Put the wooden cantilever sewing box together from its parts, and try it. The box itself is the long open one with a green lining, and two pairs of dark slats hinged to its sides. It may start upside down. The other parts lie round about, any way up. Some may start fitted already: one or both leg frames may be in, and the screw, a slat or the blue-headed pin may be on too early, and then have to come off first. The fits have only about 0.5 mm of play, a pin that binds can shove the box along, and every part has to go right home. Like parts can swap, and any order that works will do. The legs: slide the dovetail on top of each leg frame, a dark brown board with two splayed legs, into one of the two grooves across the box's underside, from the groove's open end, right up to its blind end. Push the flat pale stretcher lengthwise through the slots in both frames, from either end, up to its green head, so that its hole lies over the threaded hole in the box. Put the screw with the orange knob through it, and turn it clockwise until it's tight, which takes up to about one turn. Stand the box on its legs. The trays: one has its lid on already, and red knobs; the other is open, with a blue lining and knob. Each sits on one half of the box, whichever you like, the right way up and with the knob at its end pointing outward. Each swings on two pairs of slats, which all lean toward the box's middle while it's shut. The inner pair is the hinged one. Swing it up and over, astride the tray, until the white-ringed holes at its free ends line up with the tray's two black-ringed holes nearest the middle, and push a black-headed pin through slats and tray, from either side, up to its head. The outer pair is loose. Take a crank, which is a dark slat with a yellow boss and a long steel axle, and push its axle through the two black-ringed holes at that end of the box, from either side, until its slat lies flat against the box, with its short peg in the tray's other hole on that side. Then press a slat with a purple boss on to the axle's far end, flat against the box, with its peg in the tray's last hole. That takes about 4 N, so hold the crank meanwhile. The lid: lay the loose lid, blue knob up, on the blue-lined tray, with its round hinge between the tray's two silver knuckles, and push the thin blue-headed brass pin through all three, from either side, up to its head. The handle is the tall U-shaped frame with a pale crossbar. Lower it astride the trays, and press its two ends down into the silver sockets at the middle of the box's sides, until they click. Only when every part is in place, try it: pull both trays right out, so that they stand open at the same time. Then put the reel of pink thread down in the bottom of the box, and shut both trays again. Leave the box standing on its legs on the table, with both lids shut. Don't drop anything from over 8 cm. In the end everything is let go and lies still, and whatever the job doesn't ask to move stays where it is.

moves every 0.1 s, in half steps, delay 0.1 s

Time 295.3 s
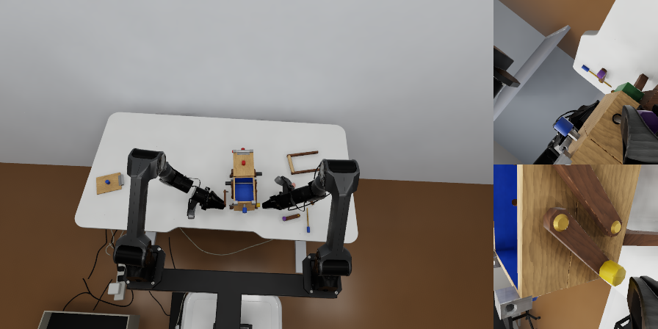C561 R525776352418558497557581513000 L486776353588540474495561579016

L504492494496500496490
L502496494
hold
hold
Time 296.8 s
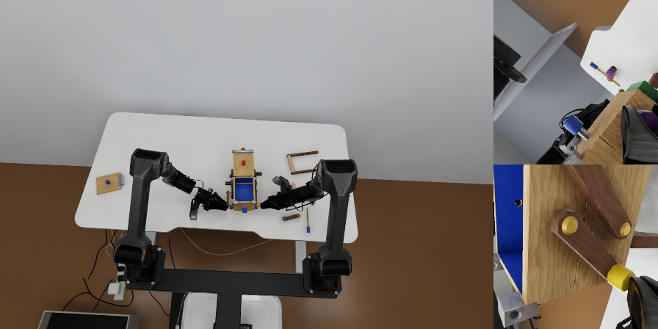C561 R523776352418558497557581513000 L489775351588537472498564577016

R496496498500498502500 L528496506
R492492496 L532496506
R490490495 L534494506
R484488493498496506500 L539494508
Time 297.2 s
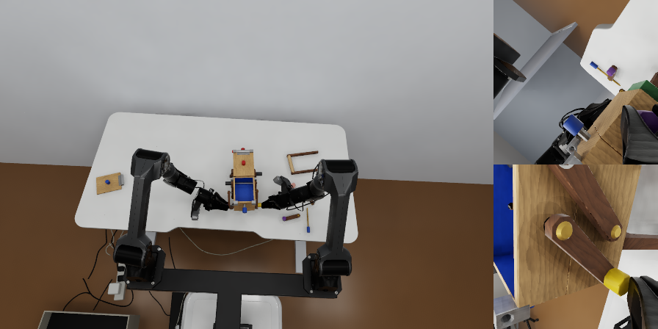C561 R524777353420559498559580512000 L490775351589537472497564577016

R481486491498496508500 L534494506
R479484489498494508500 L530494506
R477480487499494510500 L523494509
R475478487499494512500 L519494509
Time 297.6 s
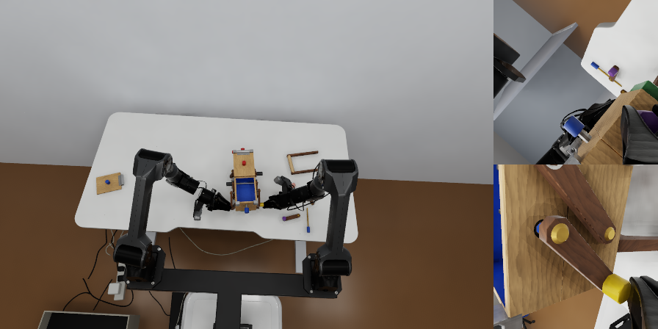C561 R525778353421561498560579512000 L492775351588537472498564576016

R475478487499494512500 L519494509
R475478487499494512500 L519494509
R475478487499494512500 L519494509
R475478487499494512500 L519494511
R475478487499494512500 L519494509
R475478487499494512500 L519494511
R475478487499494512500 L511496509
R475478487499494512500 L504498508502496500490
R475478487499494512500 L498500508504494500490
R475478487499494512500 L494500506504492502490
R475478487499494512500 L495500510504492502490
R477480489499496510500 L499500510504494502490
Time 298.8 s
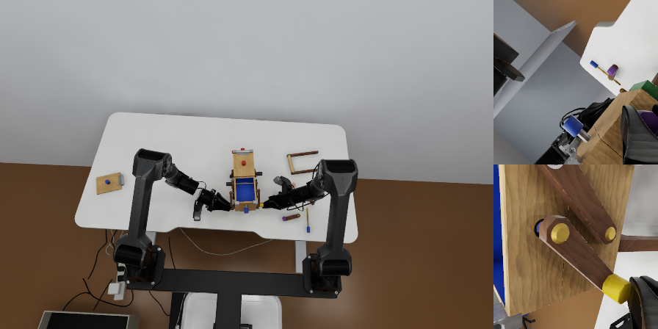C561 R525778353421561498560579513000 L492775350589537473497564576016

R481480491499496510500 L501500510
R484482493499496510500 L503500510
R484482493499498510500 L503500510
R484482493499498510500 L503500510
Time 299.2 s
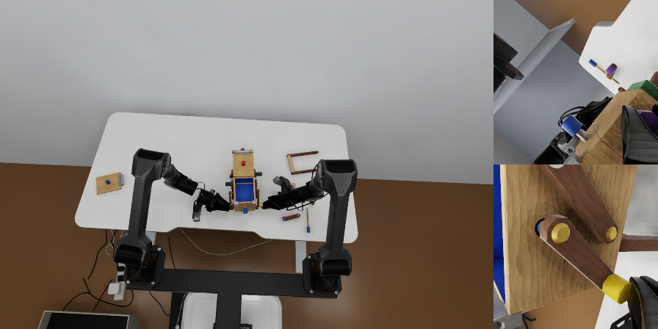C561 R524778352420560497559579513000 L491775350589536474496564576016

R486482495499498510500 L503500510
R486482493499498510500 L503500510
R488482493498496508500 L503498510502500502490
R490482493498496506500 L503498510502504500490
R490480493498496506500 L507496510
R490480493500496508500 L510496507
R490480493500496508500 L516496507
R488478493500494508500 L522494507
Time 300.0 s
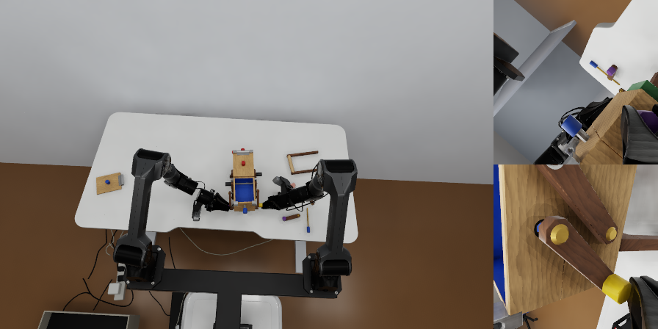C561 R524778352420560497560579512000 L491775350589537473496565576016

R488478493500494508500 L526494507502500498490
R486478493501494510500 L531492508
R484478493501494510500 L529492508
R484476493501494510500 L527492509
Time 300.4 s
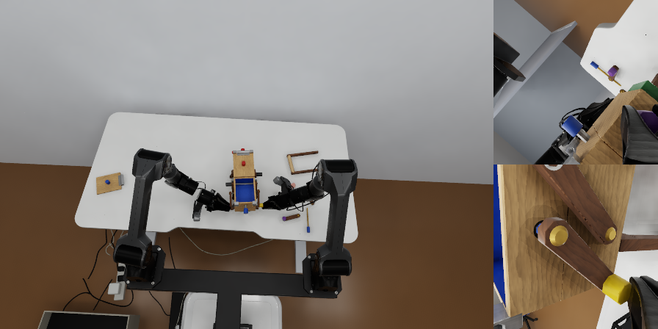C561 R525778352420560497560579511000 L492775350589537472497565576016

R481476491501494510500 L525494509
R481476491501494510500 L525494511
R481476491501494510500 L525492511
R481476491501494510500 L525492511
R481476491501494510500 L523492511
R479476491501494510500 L523494511
R479476491501494510500 L523492511
R479476491501494510500 L523492511
R481476491501494510500 L519494509
R479476491501494510500 L513496509
R479476491501494510500 L509496510
R481476491501494510500 L505498510504496500490
R481476491501494510500 L498498508
R481476491501494510500 L494500508
R481476491501494510500 L497500510
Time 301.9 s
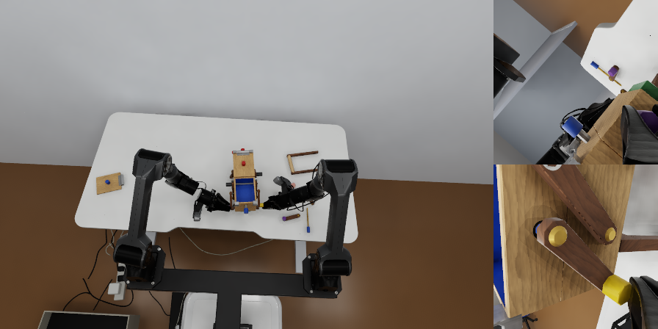C561 R525778352420560497560579511000 L492775350589537473497564577016

R484478493501494510500 L499498510
R488482493500496508500 L503498510
R490484495500496506500 L505498510
R490484495500496506500 L504498508
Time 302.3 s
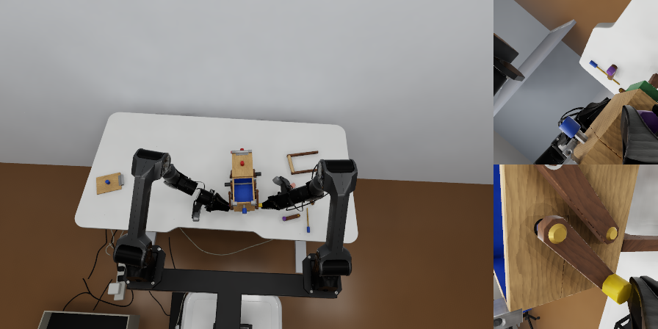C561 R523777352419559496558581512000 L491775351589536474496564577016

R496488498 L504500504
R498490500 L502500504
hold
hold
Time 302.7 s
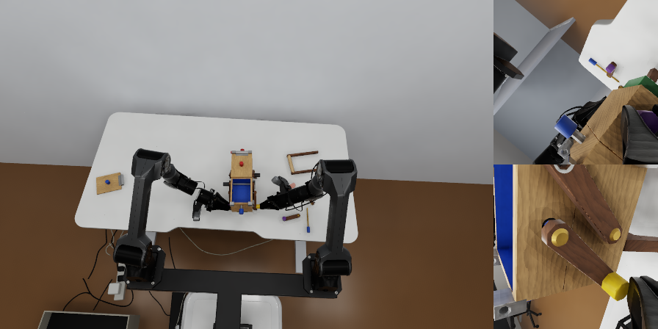C561 R522775351418557495556582513000 L491775351590536475496564577016

hold
R494498498500504498500 L506498502500506498490
R488496495502508496500 L508496500500514492490
R483496491502508496500 L508496500500512492490
R481498491502506498500 L508498498498508494490
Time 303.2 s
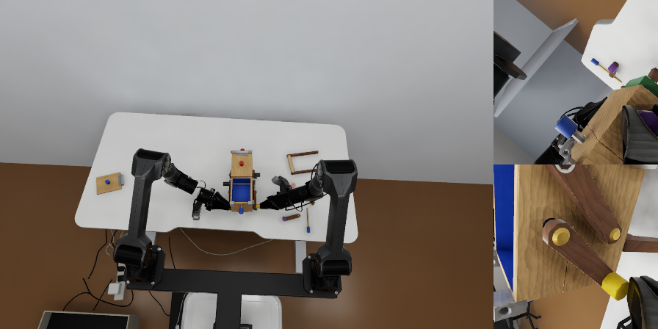C561 R522775351419559498558580511000 L491774351589534471501564577016

R484496493 L510498497
R484494495 L514496499
R488496495 L512498501
R488496495 L512498501
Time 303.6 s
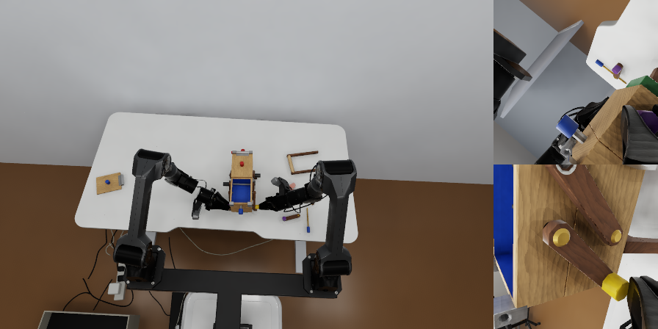C561 R521775351420560499559580510000 L491774351589534470502564577016

R488496495 L512498499
R488496495 L512498499
R488496495 L512498499
R488496495 L512498499
R488496495 L512498499
R488496495 L512498499
R488496495 L512498501
R488496495 L512498499
R496498498500498500500 L506498500500500498514
R504500502500500500500 L500500500500500500514
R504500500 L500500500500500500511
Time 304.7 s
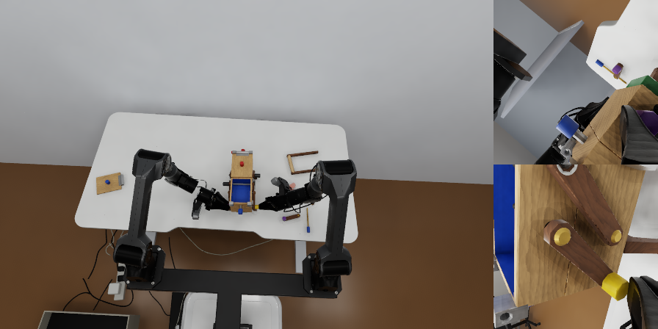C561 R520773351418557499557581511000 L491774351589534469502564577022

R520522501499504490500 L496500502
R528536502499504482500 L496500502
R528540502499504480500 L496500502
R528540502499504480500 L496500502
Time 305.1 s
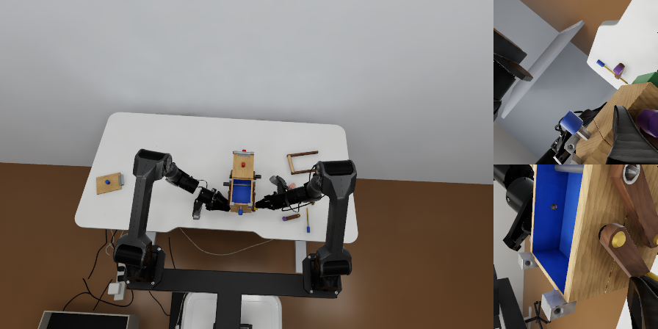C561 R518769350415552499552585512000 L492774351589534469503564577028

R528540502499504480500 L496500502
R528538502499504482500 L496500502
R524532503499504486500 L496500502
R518524501497502490500 L496500502
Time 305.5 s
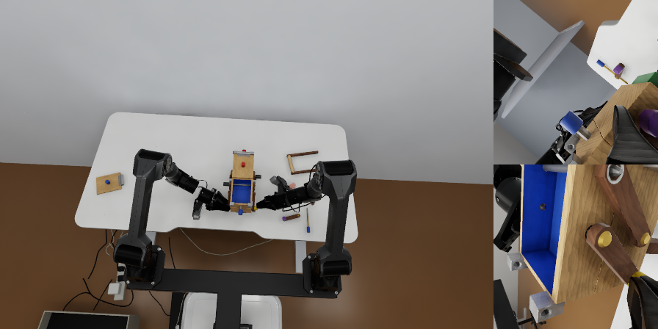C561 R519772351417556499556582512000 L492774351589534469503564577028

R510516499498500492500 L496500502
R504508500
hold
hold
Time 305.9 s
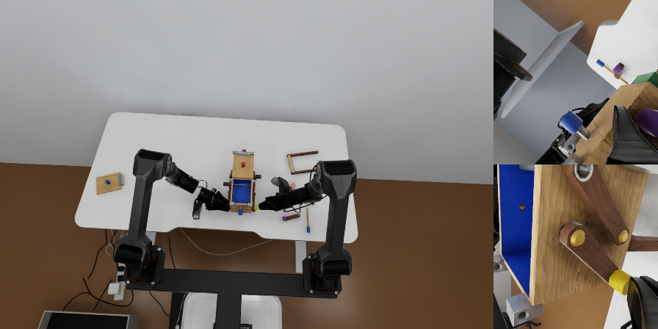C561 R521774351420559500559580510000 L492774351589534469502564577028

hold
hold
hold
hold
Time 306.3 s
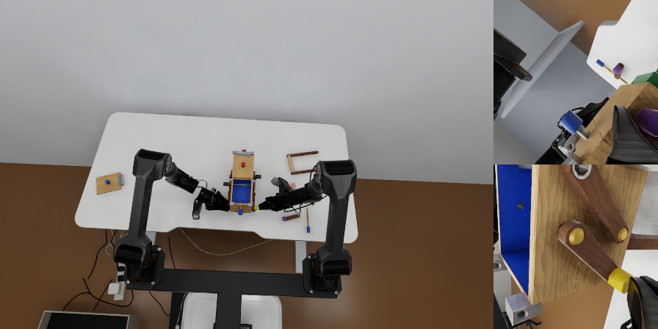C561 R521774350420560499559580510000 L491774351589534469502564577028

hold
R500502498 L488496505
R502506494 L476494509502500502500
R504508492 L457486514496496508500
R503510490 L443480517491492513500
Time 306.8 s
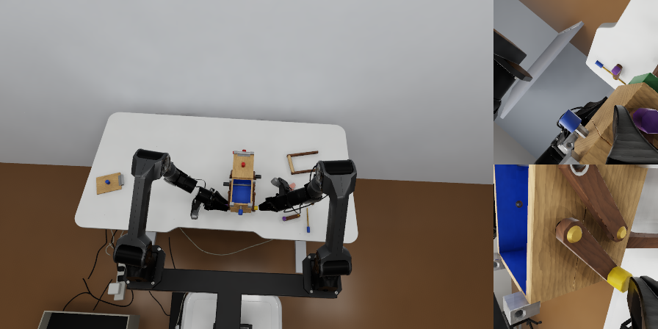C561 R521775350420560498559580510000 L488774352589535470501564577028

R504506494 L446482507471480524500
R502502496 L456490495454472531500
L471500484442464535500
L483508481440462537500
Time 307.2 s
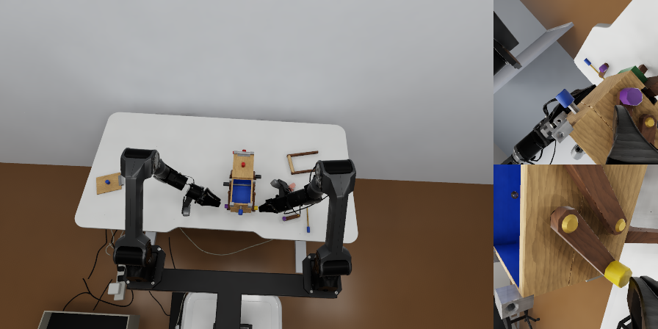C561 R521776348420560497559580511000 L480771353587541474482577561028

L491514484438462538500
L496520492438460538500
L506522498438458536486
L512524501438458536486
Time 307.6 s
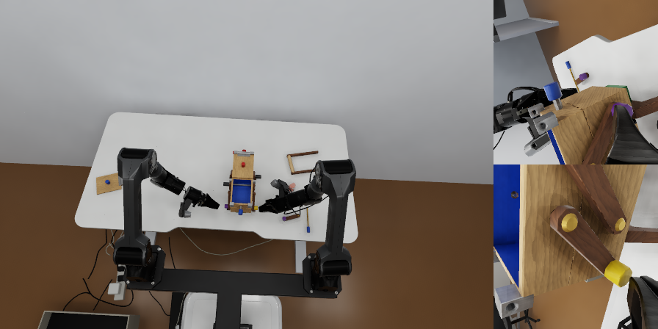C561 R521776348420560498559580511000 L479773351584548475460586530025

L524518501457470526479
L534510500477484515486
L528504498492494506500
L516502499
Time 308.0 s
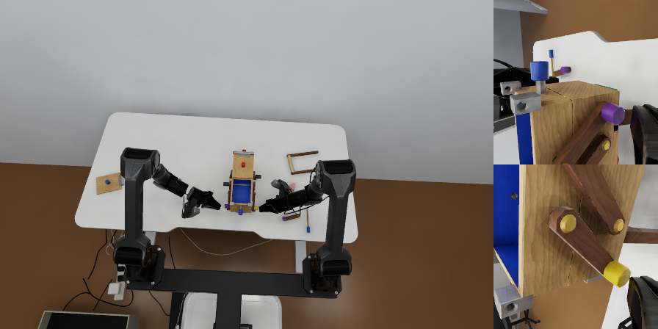C561 R522776349420560498559580511000 L482776351581553476446584503000

L506502500
L504504500
L504504500
L504502500
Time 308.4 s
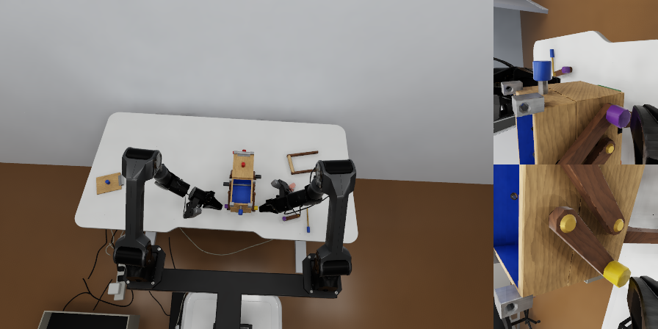C561 R522776349420560498559580511000 L483776351581553476446584502000

L504502500
hold
hold
hold
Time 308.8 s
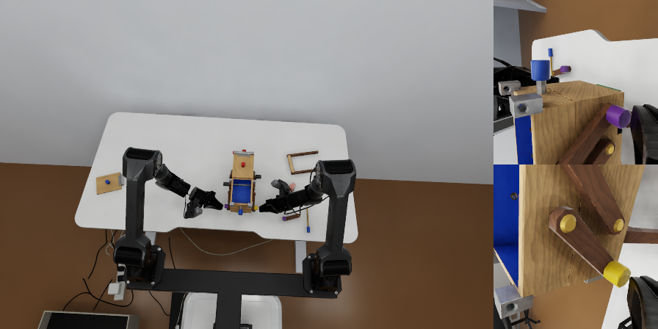C561 R522776349420560498559580511000 L483776351581554476445584503000

hold
R498500500 L502500498
R496500500500502502500 L506500498
R494500502 L508500498
R492500500 L508500498
R488498499 L508498500
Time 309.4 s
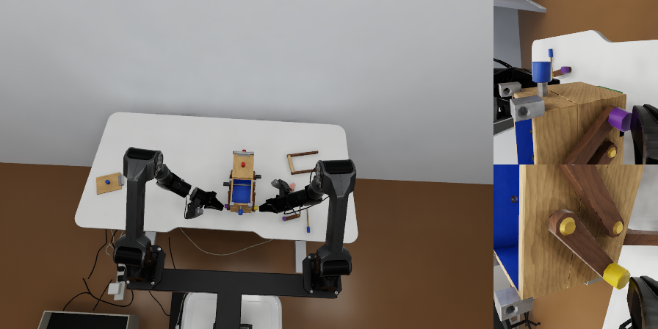C561 R522776349420559500559580510000 L484776350581554476445584502000

R484496497500498504500 L508496500
R482494495 L508494498500502498500
R482492495500496506500 L510494497
R482492495500496506500 L510494497500500496500
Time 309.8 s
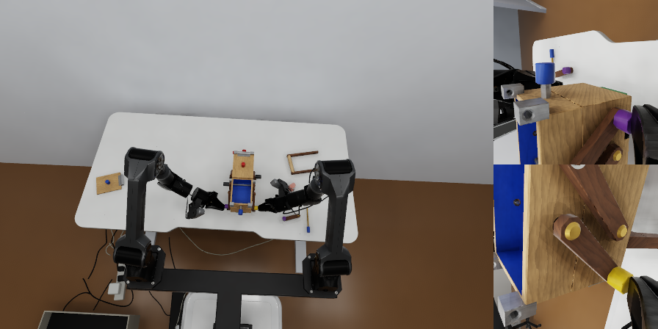C561 R521776349419559500559580510000 L485776350581554476445584503000

R480490493500496506500 L512492497
R476486493500496508500 L514490497500502494500
R471484492501494510500 L516488497500502494500
R476486493500494508500 L514488497500502494500
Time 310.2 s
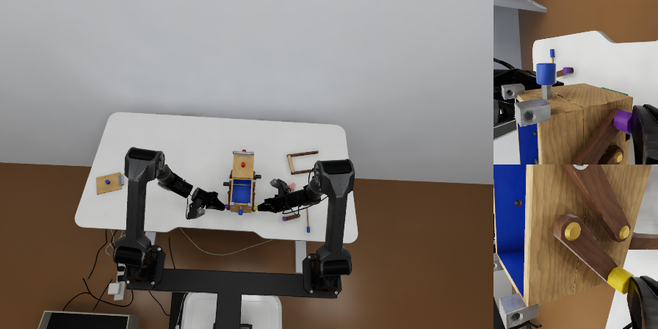C561 R520776349419559501559580510000 L486776350581554476445584502000

R478486493500494508500 L514490497500502494500
R480486493500494508500 L514490497500504494500
R480486493500494508500 L514490497500504494500
R480486493500494508500 L514490497500502494500
R480486493500496508500 L512490495500502494500
R479488491498496508500 L512490493500502494500
R480488493498496508500 L512490495500504494500
R480488493500496508500 L512490497500504494500
R479488491498496508500 L512490497500502494500
R479488491498494508500 L512490495500502494500
R480488493500494508500 L512490495500502494500
R479488491498496508500 L512490497500502494500
R488490495500496506500 L508492498
R494494496500498504500 L502494498500502498500
R502496498500498502500 L498496500
R508500502500500500500 L492500500500500500500
R506500502 L494498500
L494498500
L494498500
L494500500
L494500500
L494500500
L494500500
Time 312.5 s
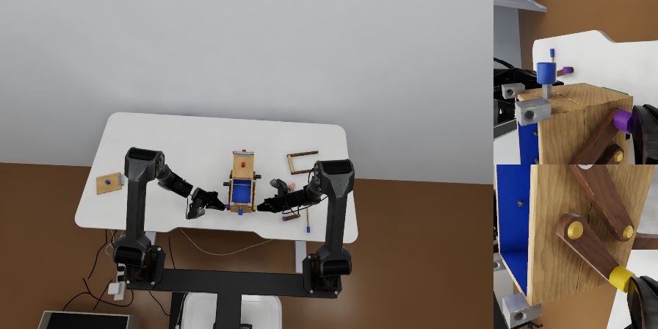C561 R520775349419558500558581510000 L486776350581554476445584502000

L496500498
hold
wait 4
R516502499 L484500501
R530502500 L470500502
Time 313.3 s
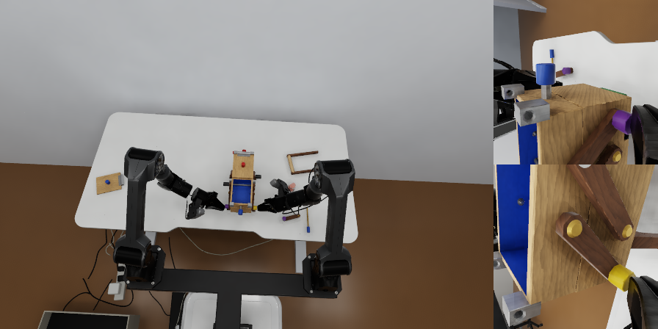C561 R520775349419558500558581510000 L485776350581554476445584502000

R561504509494510492500 L436496506510508507500
R583506517487518487500 L412490509521516513500
R606510540474538471500 L391476514541532524500
R621514557462552460500 L379468521558544535500
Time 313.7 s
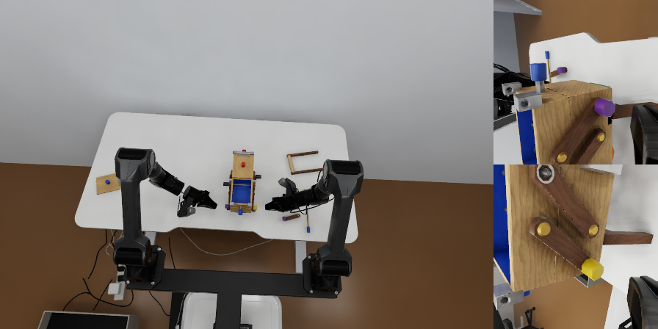C561 R530775351421561503561579503000 L475773351578557476443582510000

R628516573455564454514 L373464523566552540500
R631516581453568453510 L369462527569556542500
R633516579453570453515 L369462527571556542500
R633514579453572451508 L367460530571556542500
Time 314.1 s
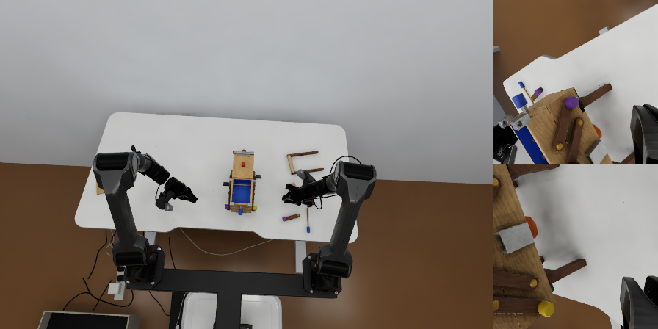C561 R549778362439579508572559464012 L456765355558579480439559554000

R635512578453572451514 L370458531573554542500
R635512578453574451510 L370458535573554542500
R624514569457568454505 L380460537568550538500
R609514556460562460500 L390462536562548535500
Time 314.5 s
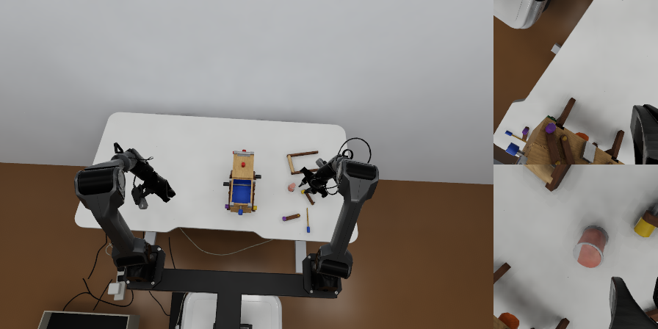C561 R573780377469595503561522424027 L433756358535594502455515588000

R582512539466548470500 L414470533548538527500
R564508530475538475500 L432478530539528522500
R537506516485524485500 L459488522525516515500
R517502509494514492500 L477494519517508509500
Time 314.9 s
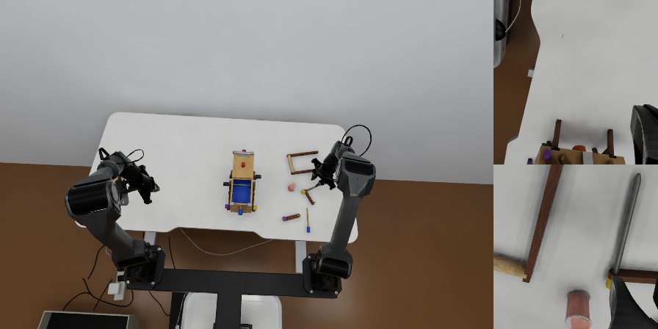C561 R584781382483598493545501410027 L422752360526595516472492596000

R506502504498506498500 L489496517510502505500
R502502506 L491498517508500504500
R502502506 L493498516506498504500
R502500508 L493498518506498504500
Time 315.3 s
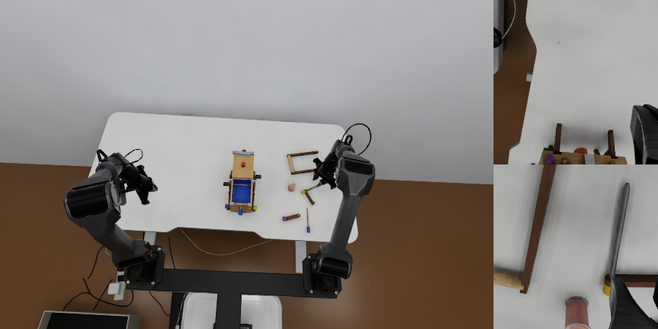C561 R584781382483598492543500410027 L422752360526595517473491596000

R500500506 L495498516506498504500
R500500504 L495498512
L496498508
L500498504
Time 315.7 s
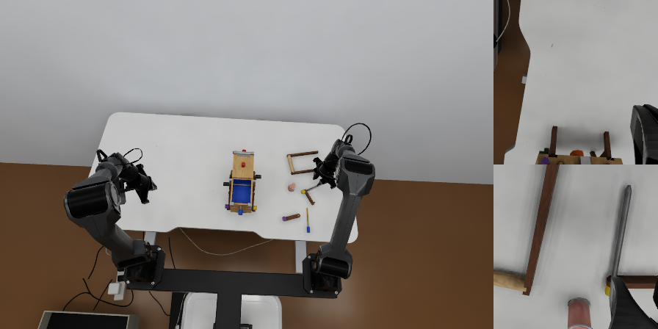C561 R584781382484598492543500410027 L421752361524595519473488595000

L500498504
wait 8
R500510500
R498522500
R496540498
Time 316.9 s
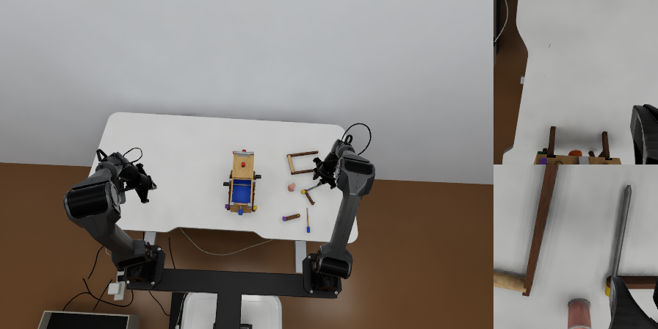C561 R584783382484598492542500409027 L421752362524595519473488595000

R492552496
R488558497
R486558497
R484550497
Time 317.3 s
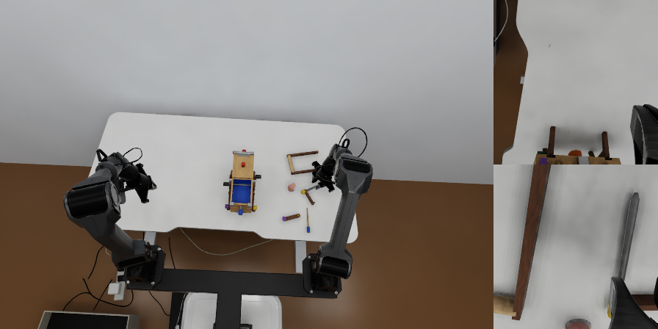C561 R585790382485598492542499409027 L421752362524595519473488595000

R486540497
R488522499
R492510502
R492502504
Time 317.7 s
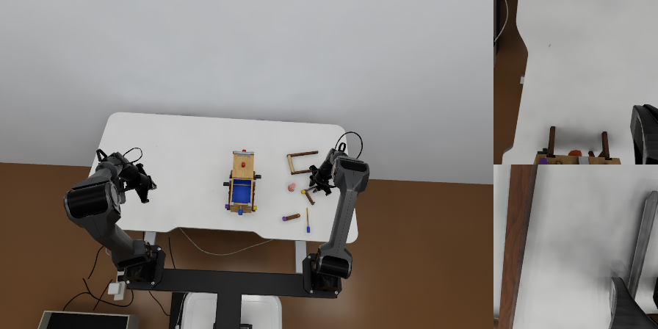C561 R583796381484598492542499409027 L421752362524595519473488595000

R492502502
R492502502
R492502502
R494500502
hold
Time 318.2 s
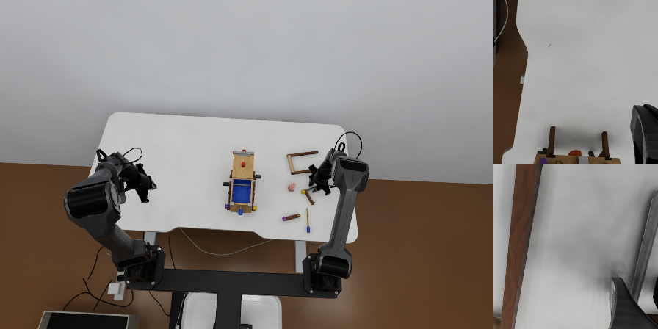C561 R583796381484598492542500409027 L421752362524595519473488595000

hold
hold
hold
R500500498500502500473
R500500498500500500473
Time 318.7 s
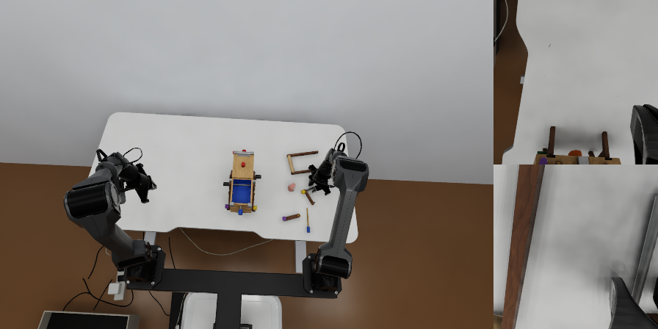C561 R583796381484598492542500409020 L421752362524595519473488595000

R500500498500500500487
hold
hold
hold
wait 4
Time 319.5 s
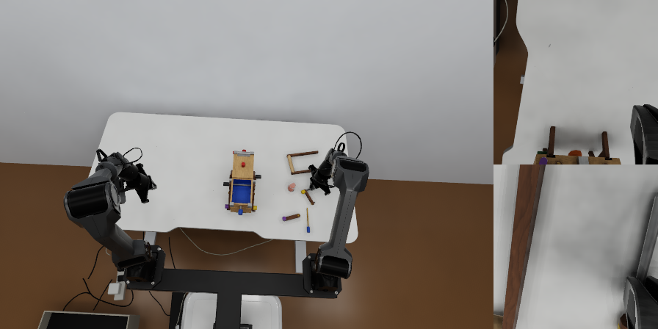C561 R582796381484598493542500409006 L421752362524595519473488595000

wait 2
R500486500
R500470500
R490438503500504504495
R478410507500508506495
